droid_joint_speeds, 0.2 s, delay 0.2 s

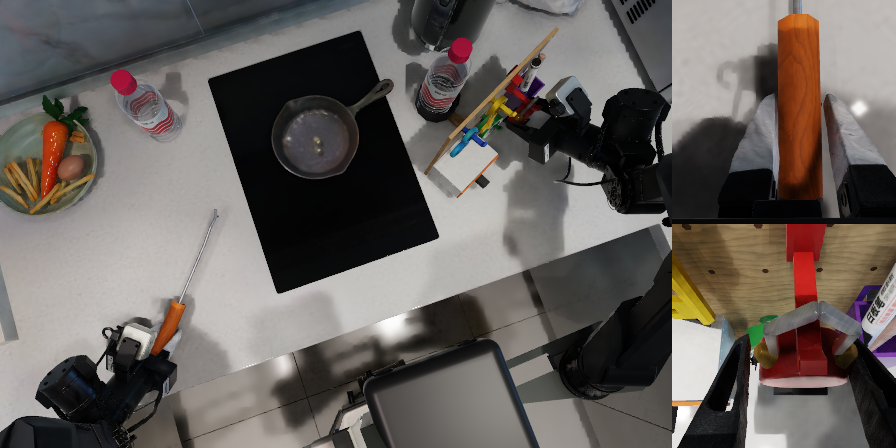R joints -24 102 -32 -48 41 -22, 401 -378 118, 78 34 -52, 39 -92 -1, 46. L joints 17 104 -14 -46 -41 46, 294 306 43, 50 -48 -72, -68 -73 1, 22. Camera 230 24 906, 15 -6 -99, -38 -93 0

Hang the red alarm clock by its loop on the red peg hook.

[0.05, 0.07, 0.00, -0.09, -0.05, 0.02, 1.00, 0.00, 0.00, 0.00, 0.00, 0.00, 0.00, 1.00]
